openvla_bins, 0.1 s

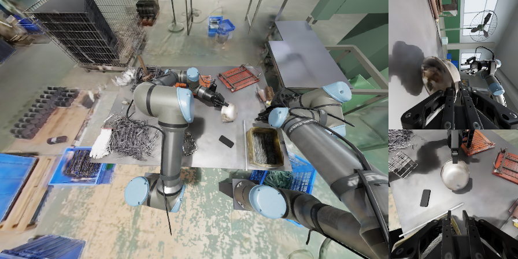R 395 -76 660, -34 15 93, 55 -76 33, 33. L 221 -163 748, 83 52 -20, 1 -37 -93, 13. Camera 753, -4 -41 -91

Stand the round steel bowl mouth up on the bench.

128 128 128 128 128 128 94 130 128 126 128 127 128 0
